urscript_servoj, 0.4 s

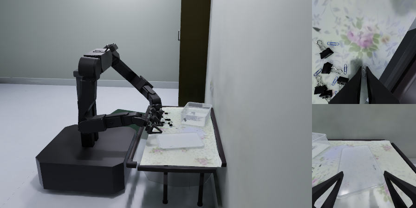R joints 5 5 -1 -106 -4 0 32, 438 -217 105, 93 1 -37, 2 -100 1, 99. L joints 38 -26 -71 90 44 -4 -64, 387 49 13, 15 -27 -95, -88 -47 0, 11. Camera 598 -1754 828, -12 93 -34, 99 12 0
servoj([0.0934, 0.0794, -0.0124, -1.8474, -0.0693, -0.0035, 0.5645]) # right
rq_move(2) # right
servoj([0.6717, -0.4581, -1.2407, 1.5662, 0.7718, -0.0781, -1.1232]) # left
rq_move(227) # left

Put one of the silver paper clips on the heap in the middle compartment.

servoj([0.0970, 0.0801, -0.0132, -1.8408, -0.0707, -0.0026, 0.5544]) # right
servoj([0.6715, -0.4578, -1.2398, 1.5655, 0.7716, -0.0788, -1.1236]) # left
rq_move(255) # left
